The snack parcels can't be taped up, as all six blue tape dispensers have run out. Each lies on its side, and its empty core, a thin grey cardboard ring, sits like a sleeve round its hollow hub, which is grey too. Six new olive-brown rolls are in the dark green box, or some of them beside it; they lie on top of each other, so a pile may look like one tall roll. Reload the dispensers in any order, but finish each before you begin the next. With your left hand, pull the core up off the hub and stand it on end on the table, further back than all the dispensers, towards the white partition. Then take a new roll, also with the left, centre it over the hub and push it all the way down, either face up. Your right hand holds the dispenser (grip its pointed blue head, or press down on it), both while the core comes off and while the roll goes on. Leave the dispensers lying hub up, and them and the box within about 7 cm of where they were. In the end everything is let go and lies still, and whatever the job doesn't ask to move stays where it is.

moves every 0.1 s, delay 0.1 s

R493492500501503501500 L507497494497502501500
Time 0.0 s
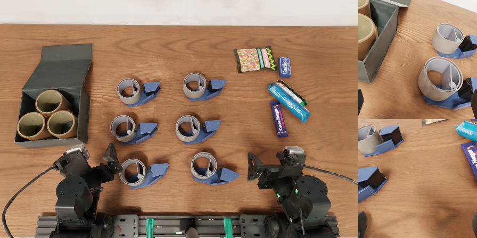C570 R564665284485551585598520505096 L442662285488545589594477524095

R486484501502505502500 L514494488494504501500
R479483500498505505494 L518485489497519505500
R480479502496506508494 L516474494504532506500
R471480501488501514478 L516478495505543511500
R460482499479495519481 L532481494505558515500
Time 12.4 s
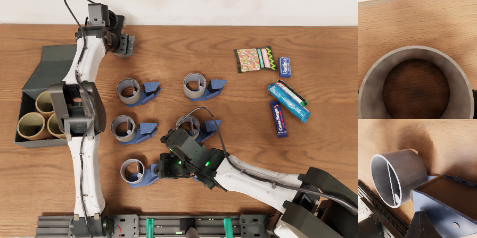C570 R483681272430571494571571504000 L446684394512583555598498481090

R506510496498500496500 L493452506507502500500
R506510497498500496500 L487459498507503500500
R506510497498500496500 L477466477502501501500
R506510497498500496500 L467457461500499501500
R506511496498500496500 L455444447498496502500
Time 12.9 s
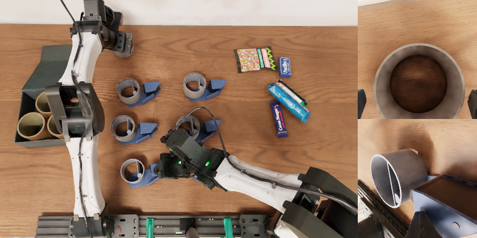C570 R483681272430571494571571504000 L442682387511586550598498482090

R506511496498500496500 L450440439498495503500
R506510497498500496500 L452446434497496502500
R506510497498500496500 L454455432496496501500
R506510497498500496500 L455461431495497501500
R506511496498500496500 L456463431495497501500
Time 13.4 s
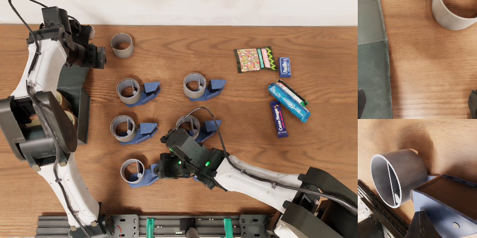C570 R483681272430571494571571504000 L420670355505593537600497494090

R506511496498500496500 L455462432496497502504
R506511496498500496500 L454462432496497504500
R506510497498500496500 L456464435495496504500
R506510497498500496500 L457467439494496505500
R506510497498500496500 L466480457497498504500
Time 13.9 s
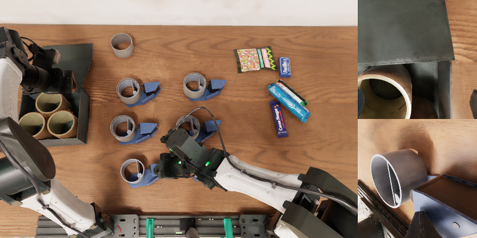C570 R483681272430571494571571504000 L404663329503597524600496505093

R506511496498500496500 L475492472500499503500
R506511496498500496500 L488497485502501503500
R506510497498500496500 L493496493504502503500
R506510497498500496500 L496489497504502503500
R506510497498500496500 L496484497504502503500
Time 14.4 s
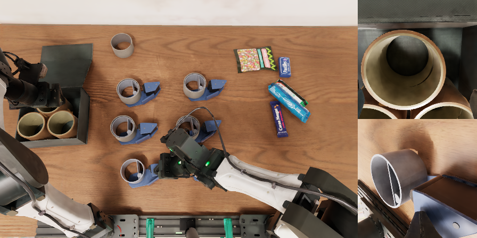C570 R483681272430571494571571504000 L399667323502598521600497507093

R506511496498500496500 L496481498504501503500
R506511496498500496500 L496481498504501503500
R506510496498500496500 L496481498504501503500
R506510497498500496500 L496482498504501503500
R506510497498500496500 L496483498504501503500
R506510497498500496500 L498488499503501502500
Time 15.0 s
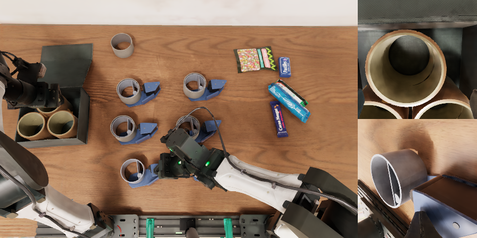C570 R483681272430571494571571504000 L398664323500597524600499506093

R506510496498500496500 L499495499
R506511496498500496500
R506510496498500496500
R506510497498500496500
R506510497498500496500
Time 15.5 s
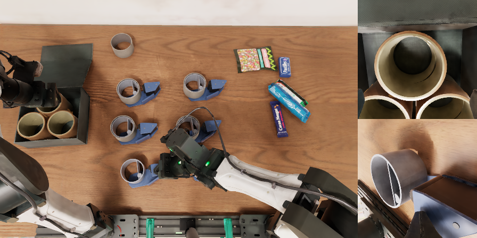C570 R483681272430571494571571504000 L397662323499597525600500505093

R506510497498500496500
R506511496498500496500
R506511496498500496500
R506510497498500496500
R506510497498500496500
R506510496498500496500
R506511496498500496500 L494504507
R506511497498500496500 L487507514
R506510497498500496500 L490516512
R506510497498500496500 L497525508498500498500
R506511496498500496500 L501524505499501498500
R506511496498500496500 L502525503
R506510496498500496500 L502520503
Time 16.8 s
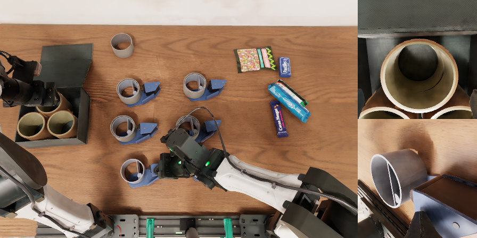C570 R483681272430571494571571504000 L395666325498597526600501506093

R506510497498500496500 L502516503
R506510497498500496500 L502513503
R506510497498500496500 L502513503
R506510496498500496500 L502513503
R506511496498500496500 L503511502
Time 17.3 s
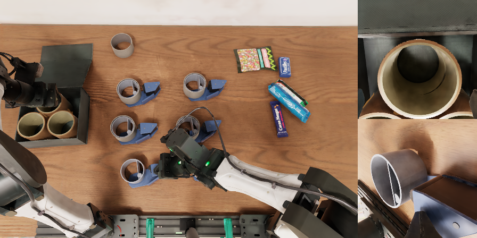C570 R483681272430571494571571504000 L395669325499597525600500506093

R506511496498500496500 L503506502
R506510497498500496500 L502502502
R506510497498501496500 L502500502
R506510497498500496500
R506510497498500496500
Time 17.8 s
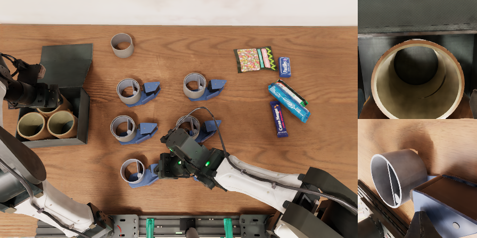C570 R483681272430571494571571504000 L395670325500597525600499505093

R506510497498500496500
R506510496498500496500
R506511496498500496500 L500504502501499501500
R506511497498500496500 L499509504
R506510497498500496500 L501515502
R506510497498500496500 L502518502
R506511496498500496500 L503518502
R506511496498500496500 L502522501497499500500
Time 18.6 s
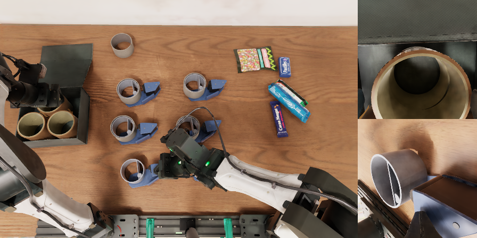C570 R483681272430571494571571504000 L395672328501596529600498505093

R506510496498500496500 L501521498495499501500
R506510497498500496500 L500521495494498501500
R506510497498500496500 L498521494493498502500
R506510497498500496500 L498521494493498502500
R506510497498500496500 L498521494493498502475
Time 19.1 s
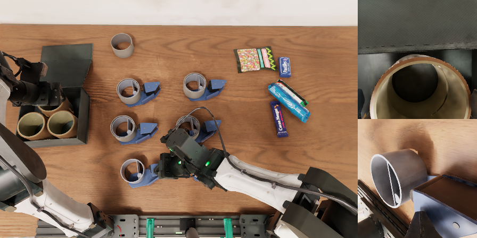C570 R483681272430571494571571504000 L396672329502595531600497504093

R506511496498500496500 L498521493493498502475
R506511496498500496500 L495521492492497503484
R506511496498500496500 L499519490492497501500
R506510497498500496500 L499502496497498502500
R506510497498500496500 L500493500
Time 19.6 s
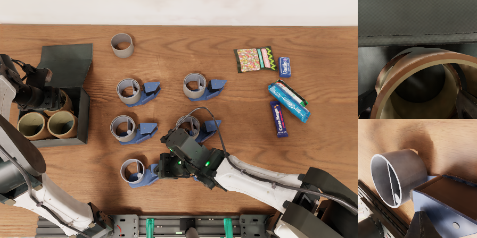C570 R483681272430571494571571504000 L395679327500597524600498505069

R500500500500500500500 L500500500500500500500
R500500500
hold
R501502499
R501502499 L499486501
R501501499 L498472503501500501500
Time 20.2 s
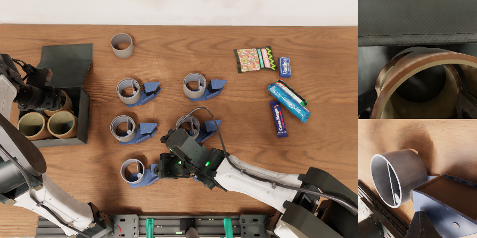C570 R483681272430571494571571504000 L395679327500597523600499506069

R501502499 L497463508503500502500
R501502499 L495456515506499504500
R501502499 L500459513508494504526
R501502499 L504463509510488504526
R501502499 L505464506510487503513
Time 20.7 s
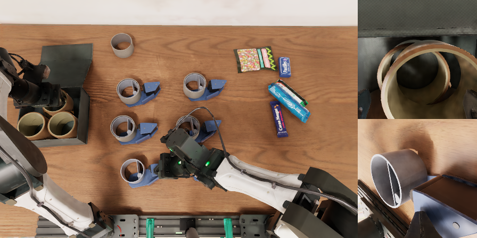C570 R483681272430571494571571504000 L397672327500598521600498509094

R501502499 L506465504510488502500
R501502499 L503474503508492502500
R501502499 L501481503506495502500
R501502499 L499486503504497502500
R501502499 L499486503504499502500
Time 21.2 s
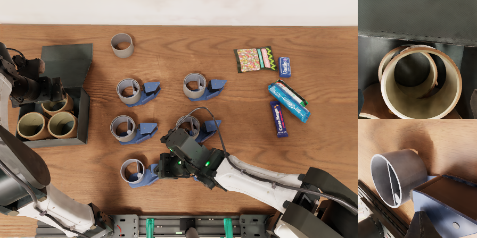C570 R483681272430571494571571504000 L399666327496596526598499519094

R501502499 L499486503504499502500
R501502499 L499486503504499502500
R501502499 L499487503504500501500
R501502499 L499491503503500501500
R501502499 L500495502
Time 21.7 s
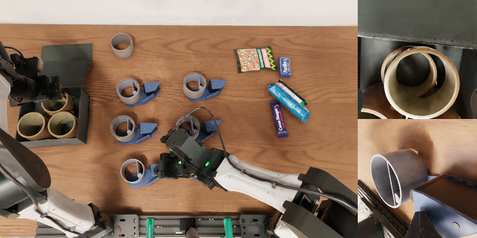C570 R483681272430571494571571504000 L398664328495596529598500520094

R501502499 L499498502
R501502499 L500498501
R501502499 L500498501
R501502499 L499498501
R501502499
R501502499
R501502499
R501502499
R501502499
R501502499
R501502499
R501502499 L503504501
R501502499 L506508502
R501502499 L507517499
R501502500 L508527494496500498500
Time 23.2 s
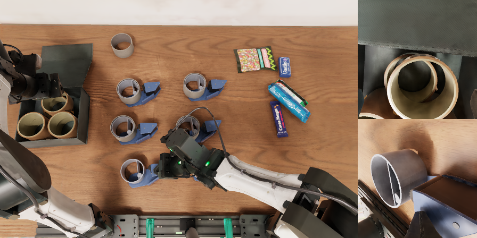C570 R483681272430571494571571504000 L398663330493594533598501519094

R501502500 L506526492496500498500
R501502499 L505520495497500498500
R501502499 L505517494496500498500
R501502499 L505515494496500498500
R501502499 L505515494496500498500
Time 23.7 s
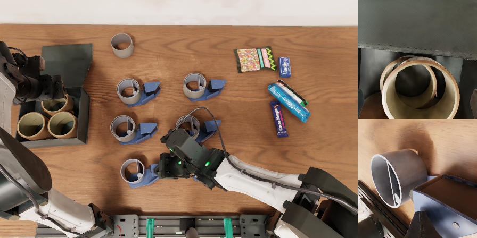C570 R483681272430571494571571504000 L398665330493594533598501519094

R501502499 L505515494496500498500
R501502499 L505515494496500498500
R501502499 L505515494496500498500
R501502499 L504513494496500498500
R501502499 L502510496497499498500
R501502499 L501508497
R501502499 L501508498
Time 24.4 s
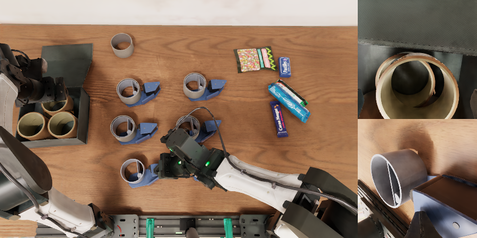C570 R483681272430571494571571504000 L400667329494595531598500519094

R501502499 L501507498
R501502499 L501506499
R501502499 L500504499
R501502499 L500502499
R501502499
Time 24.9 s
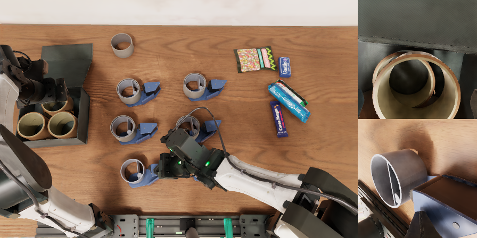C570 R483681272430571494571571504000 L400669329494595530598499520094

R501502499
R501502499
R501502499 L499503500500501501500
R501502499 L498505501
R501502499 L499509501
R501502499 L498511501
R501502499 L499513500
R501502500 L499515500
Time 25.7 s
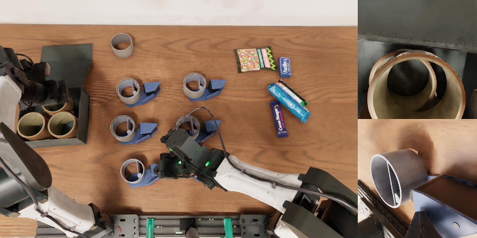C570 R483681272430571494571571504000 L400673328494595530598500520094

R502502500 L500514500
R501502499 L500512499
R501502499 L500507500
R501502499 L499502501
R501501499 L498500502
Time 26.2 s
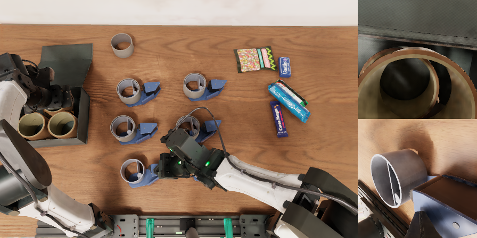C570 R483681272430571494571571504000 L400677327495596529598499520094

R501502499 L498499502
R501502499 L498499502
R501502499 L498499502
R501502499
R501502499
R501502499
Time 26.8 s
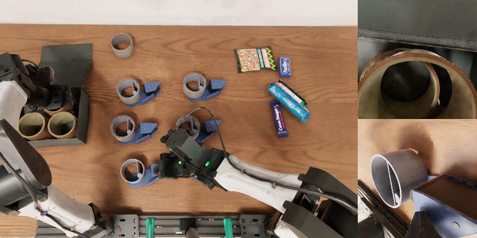C570 R483681272430571494571571504000 L400677328494595530598500520094

R501502499
R501502499
R501502499
R501502499
R501502499 L499498501500500500474
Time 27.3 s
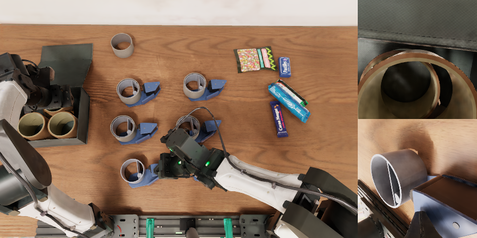C570 R483681272430571494571571504000 L400677328494595530598500519094

R501502499 L499496501500500500474
R501502499 L498491503502500500483
R501502499 L497486506503500501483
R501502499 L498478505502500501483
R501502499 L498470504501499500490
R501502499 L496457507503499501490
